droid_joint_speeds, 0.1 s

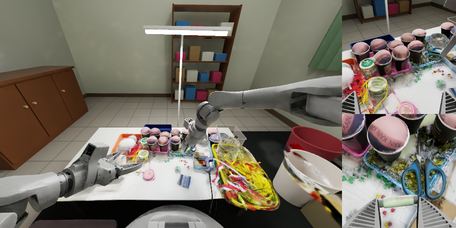R joints 45 -37 -112 -92 127 -47 -34, 566 -83 107, 27 14 -95, 50 -86 2, 57. L joints 86 15 -30 -169 -7 74 -43, 386 213 230, 75 -35 -56, -44 -90 -2, 119. Base. Camera 34 25 673, 86 0 -50, 1 -100 1

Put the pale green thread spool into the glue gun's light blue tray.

[-0.11, -0.11, 0.14, 0.08, -0.10, -0.19, -0.02, 0.61, -0.30, 0.30, -0.04, 0.16, -0.09, 0.17, -0.19, 0.02, 0.000, 0.000, 0.00]
